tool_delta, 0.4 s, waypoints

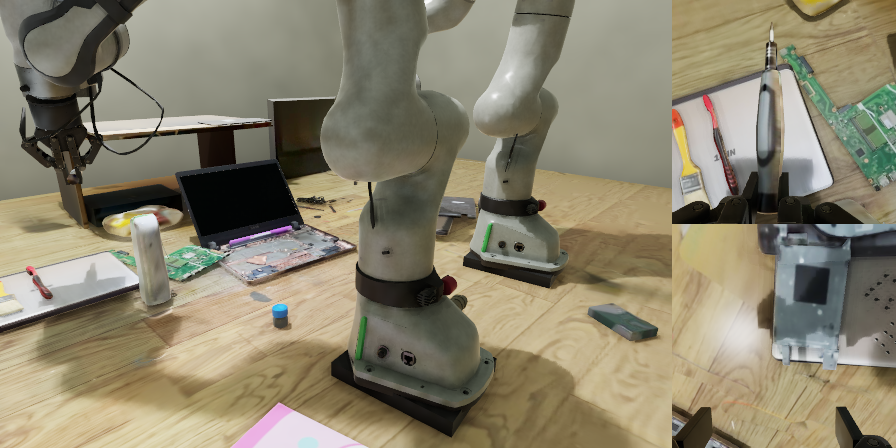R 102 304 1246, -4 99 -10, 96 1 -28, 88. L -524 182 835, -13 95 30, 91 0 42, 17. Camera 437, 0 32 95, 100 0 0

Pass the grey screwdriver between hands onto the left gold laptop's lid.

R573533527500512506499 L487461560502498493483
